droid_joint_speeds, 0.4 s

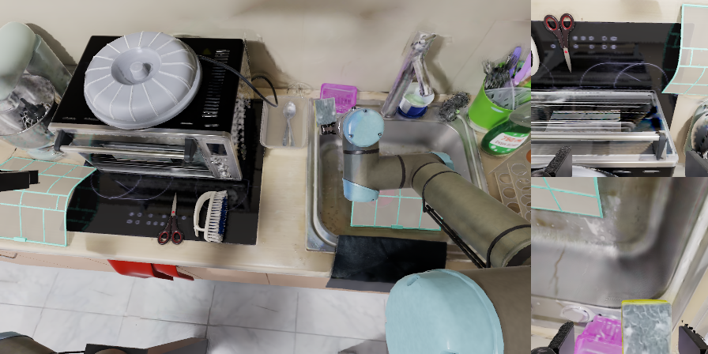R joints 97 -61 102 -166 -96 -3, 711 -188 272, 57 -2 -82, -12 99 -11, 82. L joints 73 -127 112 -104 -81 -14, 373 452 573, 48 2 -88, 0 100 2, 87. Camera 185 -32 1038, 41 7 -91, 8 -100 -4

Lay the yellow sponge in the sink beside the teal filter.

[-0.02, 0.39, -0.14, -0.63, 0.23, 0.04, 0.00, 0.00, 0.00, 0.00, 0.00, 0.00, 0.00, 0.00]
